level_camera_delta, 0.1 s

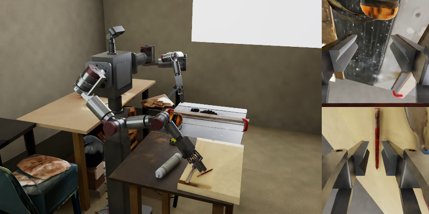R 222 842 1333, 59 78 -21, -50 56 66, 19. L 167 707 2067, 19 96 -22, 19 18 96, 49. Camera 901, 0 34 94, 100 0 0

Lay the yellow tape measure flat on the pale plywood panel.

R493491506500499501505 L500500500500500500501
